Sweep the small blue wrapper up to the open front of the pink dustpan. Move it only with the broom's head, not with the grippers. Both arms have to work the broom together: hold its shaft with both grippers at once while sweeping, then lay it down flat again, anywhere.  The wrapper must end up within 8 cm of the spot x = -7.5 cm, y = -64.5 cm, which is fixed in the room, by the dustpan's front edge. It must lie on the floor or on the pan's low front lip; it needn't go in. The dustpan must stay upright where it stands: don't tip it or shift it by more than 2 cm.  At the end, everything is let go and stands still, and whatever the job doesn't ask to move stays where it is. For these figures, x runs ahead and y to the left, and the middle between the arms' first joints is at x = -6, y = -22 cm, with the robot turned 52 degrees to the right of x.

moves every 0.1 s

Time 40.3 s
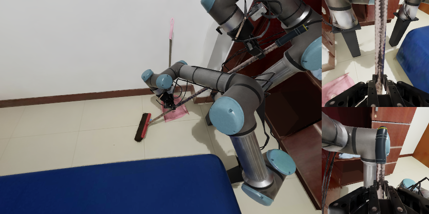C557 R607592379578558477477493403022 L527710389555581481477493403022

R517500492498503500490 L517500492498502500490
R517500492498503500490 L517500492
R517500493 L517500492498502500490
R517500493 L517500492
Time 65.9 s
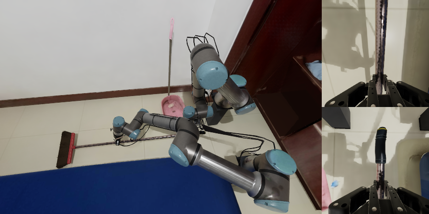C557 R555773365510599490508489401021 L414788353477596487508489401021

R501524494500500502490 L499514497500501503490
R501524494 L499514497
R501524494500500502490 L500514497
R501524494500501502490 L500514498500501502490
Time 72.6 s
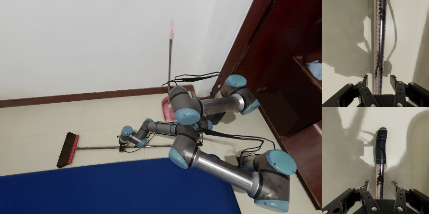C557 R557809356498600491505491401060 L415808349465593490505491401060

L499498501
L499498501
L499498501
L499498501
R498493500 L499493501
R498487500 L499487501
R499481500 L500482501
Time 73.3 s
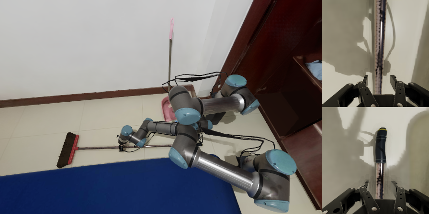C557 R557808356498600491505491401060 L414806349465593490505491401060

R500478500 L501480500
R501476500 L501478500
R501475500 L501477500
R501475500 L501477500
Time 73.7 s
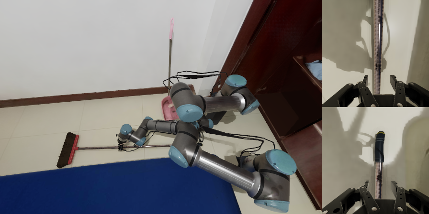C557 R557803356498600491505491401060 L414801349465593490505491401060

R501475500 L501476500
R501475500 L501476500
R501475500 L501476500
R501481500 L501482500
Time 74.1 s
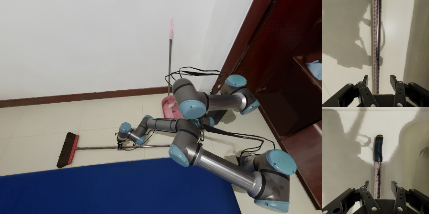C557 R557797356498600491505491401060 L414795349465593490505491401060

R501487500 L502489500
R501492500 L502494500
R501496500 L502498500
R501498500
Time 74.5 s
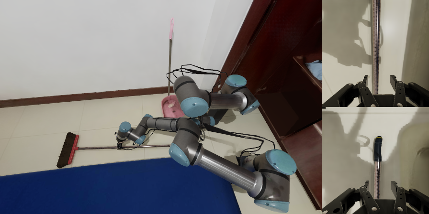C557 R557794356498600491505491401060 L415793349465593490505491401060

hold
hold
hold
hold
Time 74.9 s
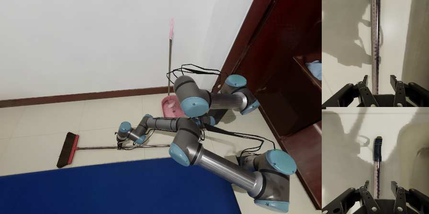C557 R557794356498600491505491401060 L415793349465593490505491401060

hold
hold
hold
hold
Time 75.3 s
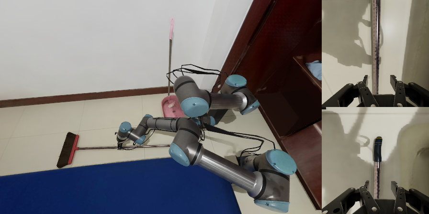C557 R557794356498600491505491401060 L415793349465593490505491401060

hold
hold
hold
hold
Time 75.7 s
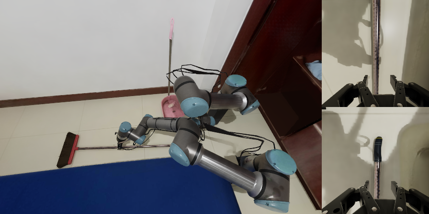C557 R557794356498600491505491401060 L415793349465593490505491401060

done
